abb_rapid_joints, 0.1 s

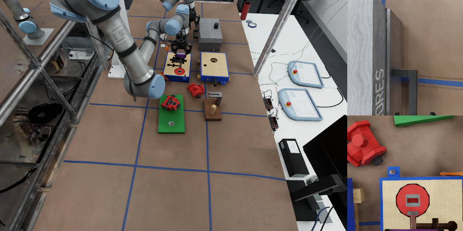R joints 31 -45 104 -108 109 161, 412 -66 179, 0 0 -100, -100 5 0, 65. L joints -47 -96 -107 -111 -110 31, 503 420 116, 24 0 -97, -97 -2 -24, 42. Camera 421 -1147 986, -3 58 -82, 100 6 1
T_ROB_R: MoveAbsJ [31.0,-45.4,103.8,-108.3,108.8,160.6], vmax, fine, tool0;
T_ROB_R: g_MoveTo 64.7;
T_ROB_L: MoveAbsJ [-47.1,-96.5,-107.0,-110.8,-110.3,31.0], vmax, fine, tool0;
T_ROB_L: g_MoveTo 42.0;

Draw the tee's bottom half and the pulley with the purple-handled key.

T_ROB_R: MoveAbsJ [30.7,-45.0,103.6,-108.5,108.6,161.3], vmax, fine, tool0;
T_ROB_R: g_MoveTo 24.1;
T_ROB_L: g_MoveTo 41.6;
